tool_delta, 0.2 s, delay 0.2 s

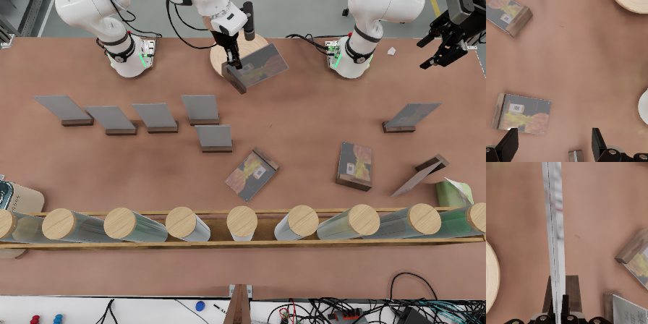R -16 717 619, 28 96 -7, 4 -8 -100, 7. L 499 585 536, -32 95 3, 13 1 99, 75. Camera 1046, 0 94 35, 100 0 0

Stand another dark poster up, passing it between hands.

R590527494499524510493 L565490497497507501499
